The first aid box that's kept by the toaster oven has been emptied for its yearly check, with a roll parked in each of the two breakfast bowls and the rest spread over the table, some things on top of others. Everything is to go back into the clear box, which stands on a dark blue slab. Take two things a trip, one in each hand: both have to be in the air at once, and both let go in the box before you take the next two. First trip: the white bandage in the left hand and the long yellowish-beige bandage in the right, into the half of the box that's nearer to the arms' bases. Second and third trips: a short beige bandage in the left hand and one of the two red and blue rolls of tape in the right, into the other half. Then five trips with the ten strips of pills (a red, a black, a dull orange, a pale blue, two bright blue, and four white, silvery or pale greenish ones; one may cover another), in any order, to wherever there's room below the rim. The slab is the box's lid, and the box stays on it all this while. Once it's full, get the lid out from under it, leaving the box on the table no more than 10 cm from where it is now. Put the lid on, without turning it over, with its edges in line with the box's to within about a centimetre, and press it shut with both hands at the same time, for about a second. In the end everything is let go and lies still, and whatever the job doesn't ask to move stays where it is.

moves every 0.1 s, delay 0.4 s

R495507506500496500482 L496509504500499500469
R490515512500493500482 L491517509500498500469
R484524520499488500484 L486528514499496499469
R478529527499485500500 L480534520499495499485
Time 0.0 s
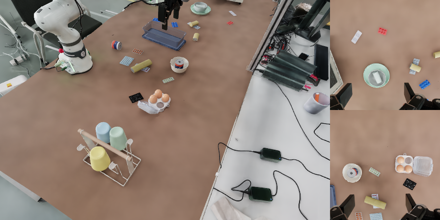C555 R508612434504600505449506414087e396552475 L619602647496600505450502413088e521556704

R473530532499483499500 L474536525499494499500
R469530533499483499500 L469536528498494499500
R468529533499483498500 L468536528498494498500
R468530532499483498500 L467536527497494498500
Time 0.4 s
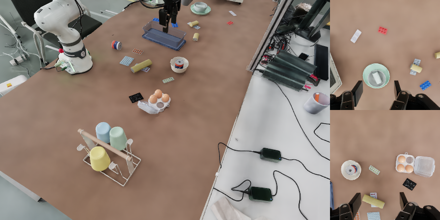C555 R507618437502600505457506410069e394552476 L618610648495600506452502413057e519555705

R469530532499483498500 L467536526497494498500
R469530532499482498500 L468537525497493498500
R470530533499482498500 L469537524497493498500
R471530533499483498500 L469536523497493498500
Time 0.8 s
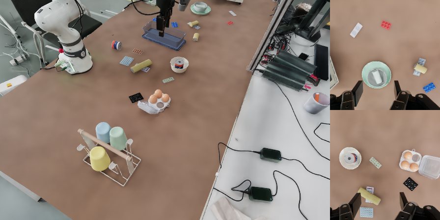C555 R501627445500600505471505404069e389550480 L614620654495600506455503411057e513552709

R471530532500483498500 L470536523496494498500
R471529532500483498500 L470535522496494498500
R471529531500483497500 L471535523496493498500
R472528532500483497500 L471534522496493498500
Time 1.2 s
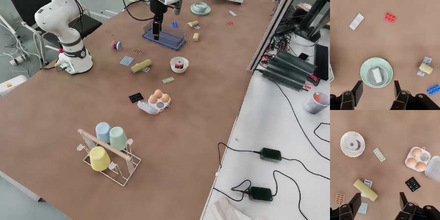C555 R494637453499600503488503401069e382549484 L608631661496600506460504408057e505550713

R471528532500483497500 L471534522497493498500
R471528532500483497500 L471534521497493498500
R472528532500483497500 L472534521497493497500
R472528532500483497500 L472533522496494497500
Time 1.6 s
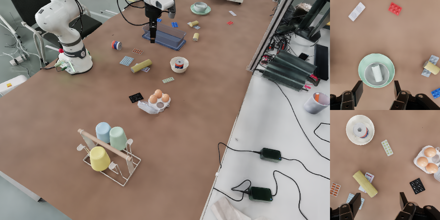C555 R487647462498600502506502400069e377548487 L602644667496600505464503407057e499549717

R472528531500483497500 L473533522496494497500
R473529531501483497500 L473533522497493497500
R475531528501483497500 L476534520497493497500
R477533525500483497500 L478536517497493497500
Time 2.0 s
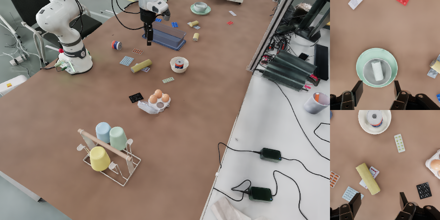C555 R481657470497600501523502403069e372548489 L595656673496600504469503405057e495549719

R481536521500483497500 L482538514497493497500
R483538518500483497500 L484539512497493498500
R488541513500483498500 L489541509498494498500
R493544509501483499500 L493543505498494498500
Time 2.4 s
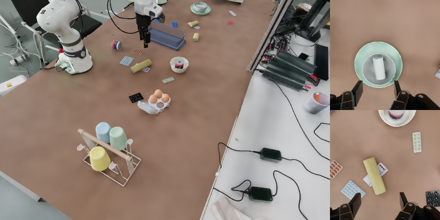C555 R474669479498600500542501409069e370548490 L589669679497600503475502403057e493549720

R497545505501488499500 L498540503498494499500
R500542503501493500500 L500535501499495500500
R501537502500496500500 L501528501499495500500
R502530502 L502520500499496500500
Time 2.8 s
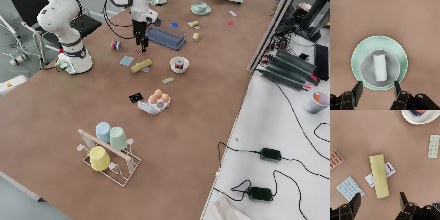C555 R470679483499600499555500416069e371548490 L585679682499600502479501402057e494549720

R502523501 L502515500499497499500
R501518500 L501511501499497499500
R501514499 L501508501499497499500
R500510498 L500506501
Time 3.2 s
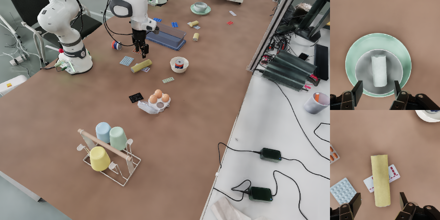C555 R469691484499600501560501420069e379549488 L585689682499600501483501402057e500549718

R500509498 L500504501
R500510497 L500503501
R500510497 L500503502
R500510497 L500502502
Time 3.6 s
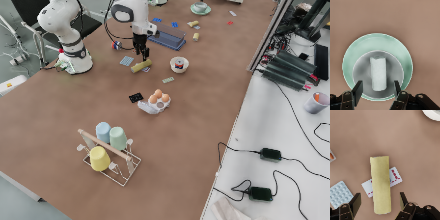C555 R469697485499600501561501421069e385549487 L585692682499600501484501401057e503549716

R499508497 L500502501
R499505497
R500502497
R500501496
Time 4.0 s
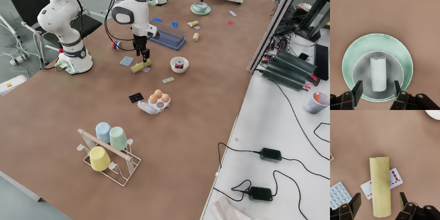C555 R469700485499600501562501421069e388550486 L585693682500600501485501401057e503549716

R500500496
R499501497
R499501498
hold
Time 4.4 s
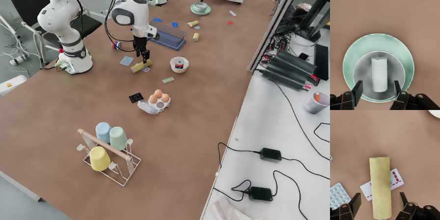C555 R469701485499600501562501421069e389550486 L585693683500600501486501401057e503549716

hold
hold
hold
R499507502 L501510502
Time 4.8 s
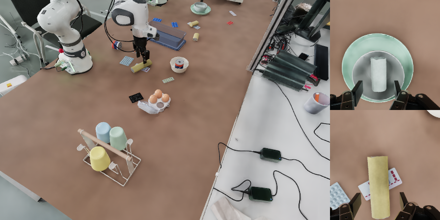C555 R469701484500600500562500421069e389550486 L585693682500600500486500401057e503549716

R499514504 L503521503
R498520505501499500500 L502529503
R499523504 L502532503
R500521503 L501529502
R501516502 L501521502
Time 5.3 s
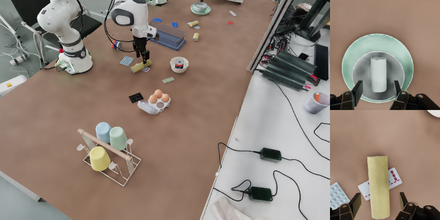C555 R469701484500600499562499421069e390550486 L585694682500600500486500401057e504550716

R501513501 L502515501
R502510500 L503511501
R503509499 L503509501
R503509499 L503509501
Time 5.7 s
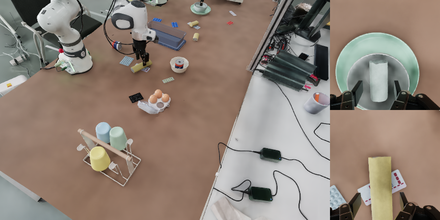C555 R468708485500600500562500422069e395551485 L585704683500600500487500401057e512551713

R503507499 L503506501
R503507498 L503507501
R503508498 L503507501
R503508497 L504507501
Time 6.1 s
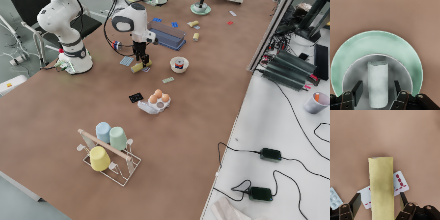C555 R468710486500600500563500422069e398552484 L585707683500600500487500401057e516552711

R503506497 L504505501
R503505497 L504503501
R504503497 L504501501
R504502497 L504500500
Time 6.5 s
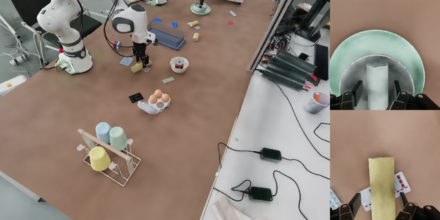C555 R468711486500600500563500422069e399553483 L585709683500600500487500401057e517553710

R504501496 L504499500
R504501497 L504500501
R504501498 L502500501
R503501500
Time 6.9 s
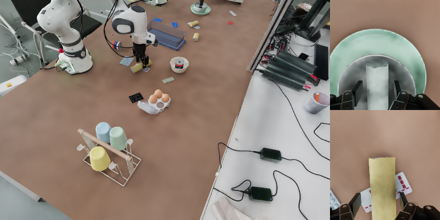C555 R468712486500600500563500422069e400553483 L585710683500600500487500401057e519553710

hold
hold
R499500502
R498499501
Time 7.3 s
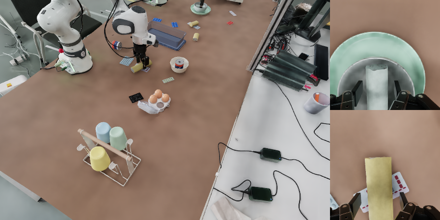C555 R469713485500600500562500421069e401553482 L586710683500600500487500401057e519554710

R498499501
hold
R498499500
R498499499
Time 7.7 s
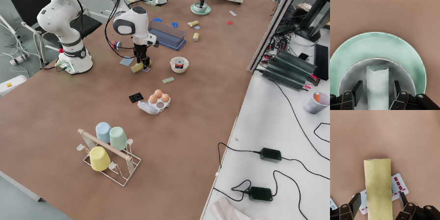C555 R469713485500600501562500422069e402554482 L586710683500600500487500401057e519554710

hold
hold
hold
hold
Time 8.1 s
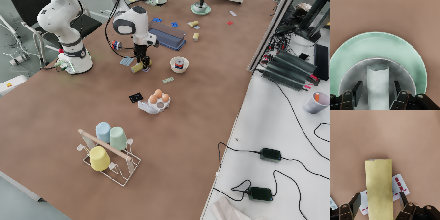C555 R469713486500600501562500422069e402554482 L586710683500600500486500401057e519554710

R500499500499499500460 L500499500499499500460
R500499500499499500460 L500499500499499500460
R500499500500500500460 L500499500499499500460
R500498500500501500460 L500499500499499500460
R500499500500501500460 L500499500499500500466
R500499500500501500460 L500499500499500500467
R500499500500501500460 L500499499499499500467
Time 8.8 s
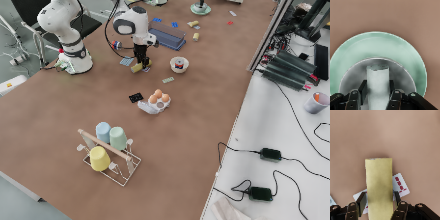C555 R469713485500600500563500422047e402554482 L586710683500600501486500401038e519554710

R500499500500501500460 L499499499
L499499500
L499500500
L499500500
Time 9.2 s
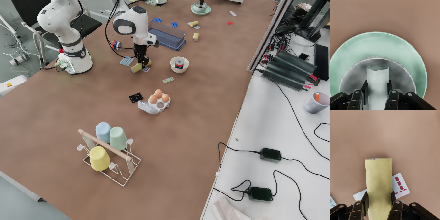C555 R469713485500600500563500422039e402554482 L586710683500600500485500401033e519554710

L499500500
hold
L499500500
L499500500
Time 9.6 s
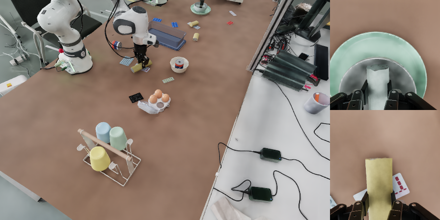C555 R469713485500600500563500422039e402554483 L586710683499600500486500401033e519554710

L499500500
R500489500 L499490500
R500479500 L499481499
R500466502500505499490 L499469499
R501456505500508499490 L498458499
R501452511500511499490 L496451497
R501452516500514499490 L494449495500501499490
R503456524501515499490 L488452490500503499490
